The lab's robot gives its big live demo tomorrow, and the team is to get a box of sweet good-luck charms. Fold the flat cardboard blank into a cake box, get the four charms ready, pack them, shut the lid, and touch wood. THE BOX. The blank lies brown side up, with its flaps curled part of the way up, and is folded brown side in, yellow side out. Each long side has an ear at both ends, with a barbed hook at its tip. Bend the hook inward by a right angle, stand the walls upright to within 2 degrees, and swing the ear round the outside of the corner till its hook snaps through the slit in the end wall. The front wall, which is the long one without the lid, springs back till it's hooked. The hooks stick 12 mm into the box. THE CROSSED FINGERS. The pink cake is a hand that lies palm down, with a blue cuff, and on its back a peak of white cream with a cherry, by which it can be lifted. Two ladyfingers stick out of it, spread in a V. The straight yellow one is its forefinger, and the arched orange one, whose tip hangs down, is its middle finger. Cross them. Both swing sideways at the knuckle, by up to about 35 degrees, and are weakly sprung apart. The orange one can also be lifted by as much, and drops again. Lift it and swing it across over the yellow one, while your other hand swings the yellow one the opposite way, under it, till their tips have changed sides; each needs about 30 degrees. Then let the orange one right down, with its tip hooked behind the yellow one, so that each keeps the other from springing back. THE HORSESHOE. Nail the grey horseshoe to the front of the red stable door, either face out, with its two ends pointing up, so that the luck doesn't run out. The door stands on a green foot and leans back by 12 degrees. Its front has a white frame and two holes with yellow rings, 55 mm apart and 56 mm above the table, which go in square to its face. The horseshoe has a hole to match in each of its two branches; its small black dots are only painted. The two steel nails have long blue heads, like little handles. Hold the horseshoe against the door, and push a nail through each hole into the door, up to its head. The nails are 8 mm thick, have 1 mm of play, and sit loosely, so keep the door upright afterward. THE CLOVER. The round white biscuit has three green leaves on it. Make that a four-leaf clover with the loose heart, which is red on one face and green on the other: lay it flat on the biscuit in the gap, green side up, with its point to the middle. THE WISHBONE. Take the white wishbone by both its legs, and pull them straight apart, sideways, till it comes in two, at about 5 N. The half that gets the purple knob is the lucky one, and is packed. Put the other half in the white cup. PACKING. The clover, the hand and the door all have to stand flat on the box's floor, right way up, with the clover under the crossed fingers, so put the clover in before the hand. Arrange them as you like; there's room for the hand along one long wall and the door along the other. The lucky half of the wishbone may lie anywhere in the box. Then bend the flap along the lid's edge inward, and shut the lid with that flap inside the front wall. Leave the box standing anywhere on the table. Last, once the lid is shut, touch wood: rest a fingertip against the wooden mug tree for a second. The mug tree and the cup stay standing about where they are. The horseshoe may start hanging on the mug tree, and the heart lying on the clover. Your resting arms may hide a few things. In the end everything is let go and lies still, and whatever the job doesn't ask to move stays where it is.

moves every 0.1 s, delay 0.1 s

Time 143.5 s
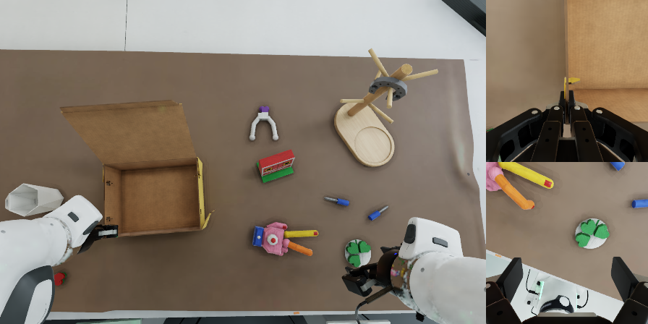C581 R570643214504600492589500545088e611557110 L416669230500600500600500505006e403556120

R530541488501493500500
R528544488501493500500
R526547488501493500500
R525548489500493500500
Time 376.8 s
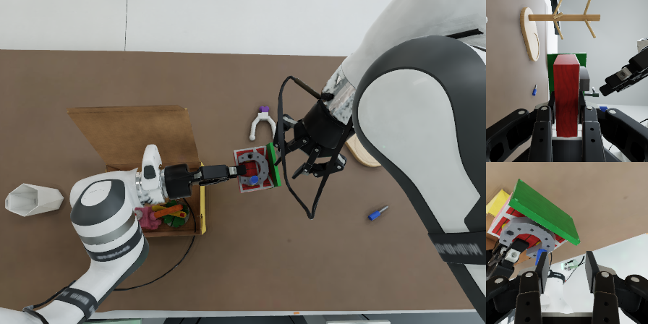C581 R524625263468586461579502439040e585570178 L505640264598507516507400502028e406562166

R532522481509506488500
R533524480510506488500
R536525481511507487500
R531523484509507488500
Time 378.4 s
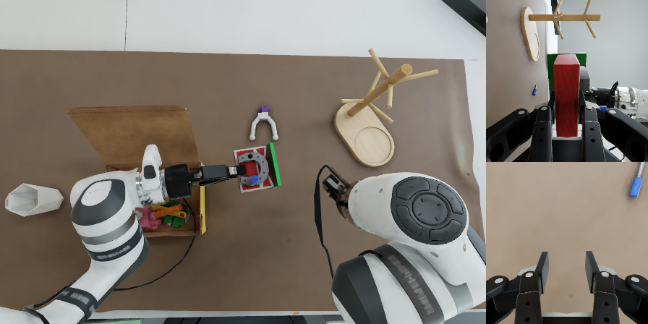C581 R562653247517598505567492426040e597553139 L505640264598507516506400502028e406562166

R533519488513508489500
R536519489514509488500
R533516491512508490500
R534518490513508490500
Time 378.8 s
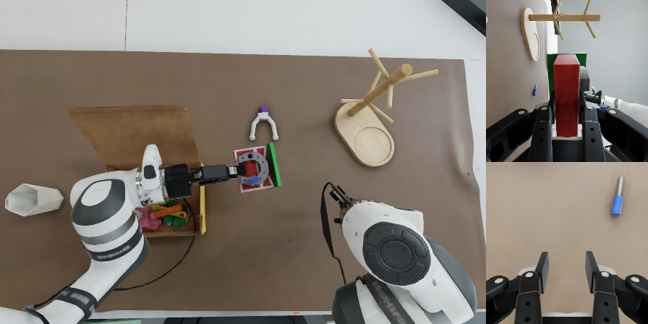C581 R572660243531594515563492423040e599553133 L505640265598507516506400502028e406562166

R536518490514509489500
R532516492513508490500
R533517491513508490500
R532516492513508490500
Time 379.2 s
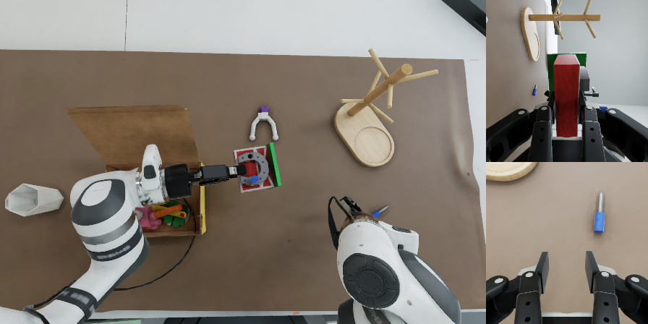C581 R581667240543587523559492419040e599553130 L505640265598507516506400502028e406562166

R531514493513508491500
R522509496510507495500
R519506498510506496500
R517503501509506496500
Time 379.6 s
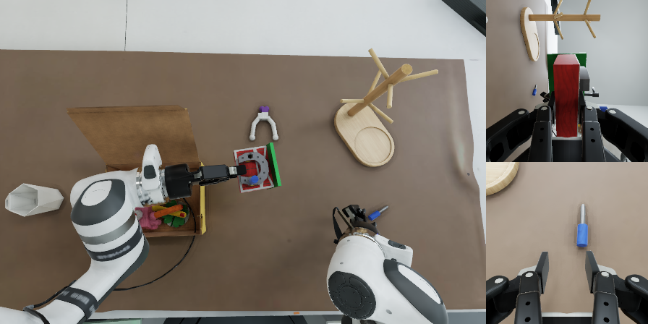C581 R589672236553580529555493417040e598553129 L505640265598507516506400502028e406562166

R517503501509506496500
R515503501508505497500
R514502502508505498500
R512502503507505498500
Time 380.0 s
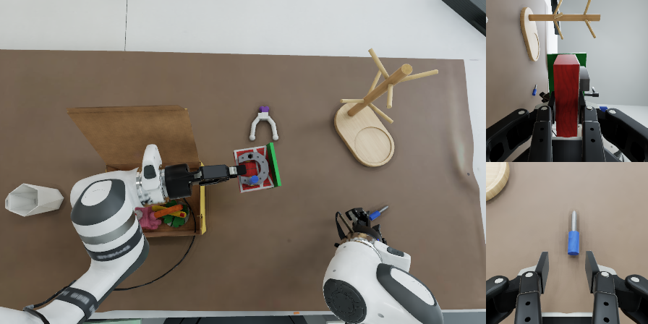C581 R593675235558575532553495416040e598553128 L505640265598507516506400502028e406562166

R511501503507505499500
R510502503507505499500
R510502504507505498500
R508501505506505499500
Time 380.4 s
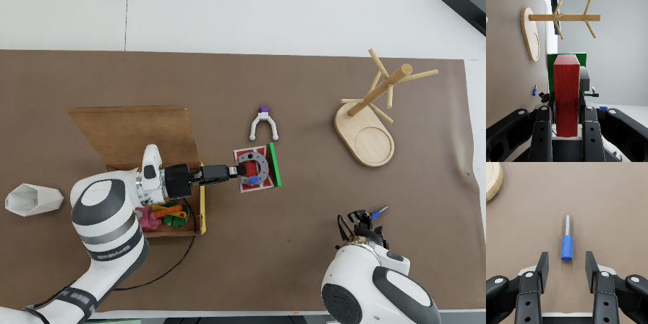C581 R596676233560572534552496415040e597553128 L505640265598507516506400502028e406562166

R506500506504504500500
R505499507504504501500
R504498507504504501500
R504498507504504501500
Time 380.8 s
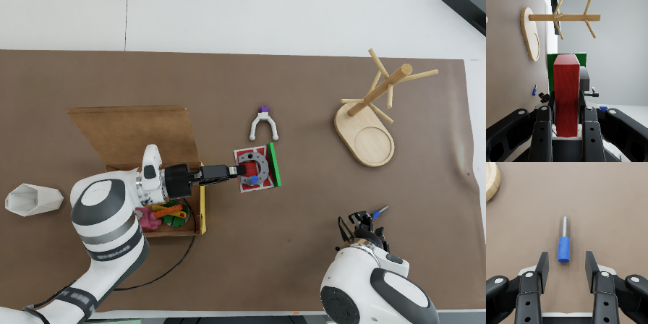C581 R597676233561571535552497415040e597553128 L505640265598507516506400502028e406562166

R504498507503504501500
R504498507503504501500
R503498507503504501500
R503498507503504501500
R503498507503504501500
R503498507503504501500
R503498507503504501500
R503498507503504501500
R501498507503503501500
R500499506
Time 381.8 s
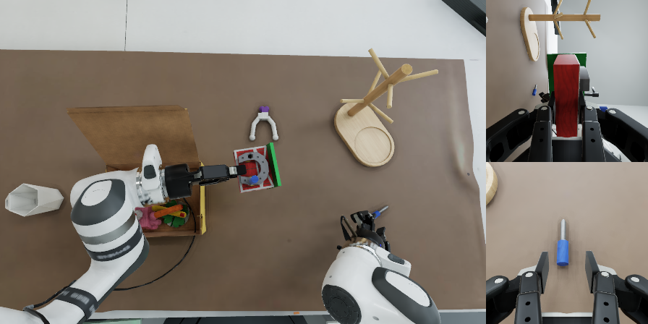C581 R598676233562571534550499413040e597553128 L505640265598507516506400502028e406562166

R499499506
R498499505
R498499505
R498499505
